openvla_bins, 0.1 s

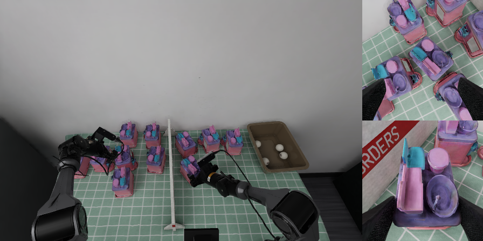R 72 240 887, -43 2 90, 81 -44 39, 77. L -330 130 836, 11 20 97, 88 44 -19, 99. Camera 919, -1 -66 -75

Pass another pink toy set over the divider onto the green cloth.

128 129 129 128 128 128 152 115 131 136 128 121 113 254
